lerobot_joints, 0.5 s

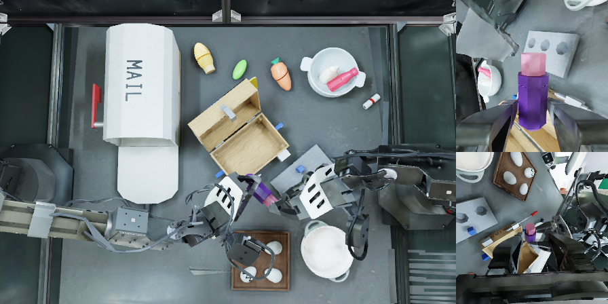R joints -8 -21 42 38 37 -153, -32 -107 189, -31 59 -74, -40 63 67, 44. L joints -12 13 16 62 33 -19, -2 -57 151, 34 -69 -64, -62 35 -70, 30. Camera -8 0 851, 11 -1 -99, 0 -100 1
{"right_j1.pos": -8.1, "right_j2.pos": -20.5, "right_j3.pos": 42.4, "right_j4.pos": 38.1, "right_j5.pos": 37.0, "right_j6.pos": -152.6, "right_grip.pos": 71, "left_j1.pos": -11.9, "left_j2.pos": 13.5, "left_j3.pos": 16.4, "left_j4.pos": 61.5, "left_j5.pos": 32.5, "left_j6.pos": -18.8, "left_grip.pos": 50}

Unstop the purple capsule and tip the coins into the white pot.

{"right_j1.pos": -7.3, "right_j2.pos": -17.5, "right_j3.pos": 43.8, "right_j4.pos": 41.7, "right_j5.pos": 32.9, "right_j6.pos": -156.8, "right_grip.pos": 72, "left_j1.pos": -11.9, "left_j2.pos": 13.5, "left_j3.pos": 16.4, "left_j4.pos": 61.5, "left_j5.pos": 32.5, "left_j6.pos": -18.8, "left_grip.pos": 0}
